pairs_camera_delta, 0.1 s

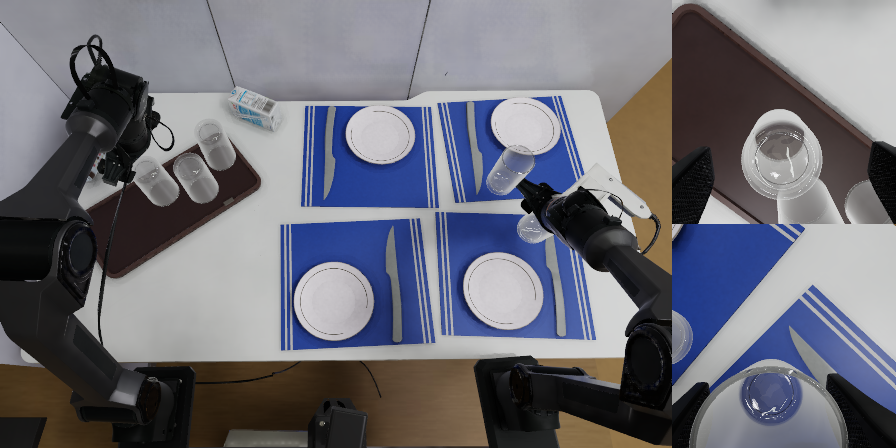R 392 -19 804, 31 -5 95, 71 68 -20, 62. L -366 -124 801, -32 24 91, 26 -91 33, 85. Camera 863, 0 -36 -93

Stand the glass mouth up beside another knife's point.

R: position x=+3 y=-4 z=+3 rotation rx=-0.3 ry=+0.2 rz=+0.5 grip=-41 | L: position x=+0 y=+3 z=+6 rotation rx=-0.1 ry=-0.2 rz=+0.1 grip=-2
